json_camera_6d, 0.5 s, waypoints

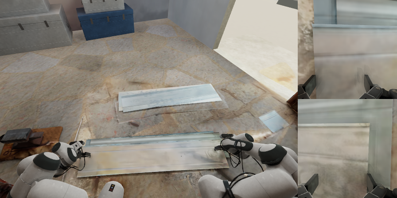R 638 466 1273, -21 55 81, 98 7 21, 89. L -558 513 1233, 20 53 82, 98 -16 -14, 89. Camera 1292, 0 -68 -73
{"right": {"position": [0.638, 0.466, 1.273], "rotation": [-0.055, -0.834, 0.550, 0.976, 0.072, 0.207], "gripper": 0.089}, "left": {"position": [-0.558, 0.513, 1.233], "rotation": [-0.057, -0.834, 0.549, 0.978, -0.158, -0.139], "gripper": 0.089}}

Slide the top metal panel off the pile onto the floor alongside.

{"right": {"position": [0.626, 0.507, 1.241], "rotation": [-0.056, -0.831, 0.553, 0.971, 0.082, 0.223], "gripper": 0.089}, "left": {"position": [-0.541, 0.554, 1.200], "rotation": [-0.053, -0.832, 0.552, 0.974, -0.166, -0.157], "gripper": 0.089}}
